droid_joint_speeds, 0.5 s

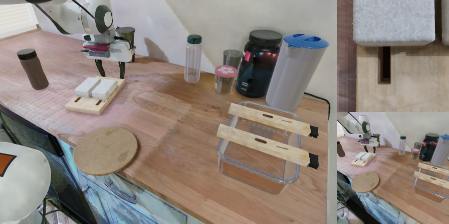R joints 27 29 -1 -98 0 127 -125, 602 289 18, -1 0 -100, -28 96 0, 79. Camera 1 -349 468, 68 40 -62, 49 -87 -1

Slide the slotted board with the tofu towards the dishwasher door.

[0.05, -0.37, -0.08, -0.58, 0.01, 0.22, 0.37, 0.00]
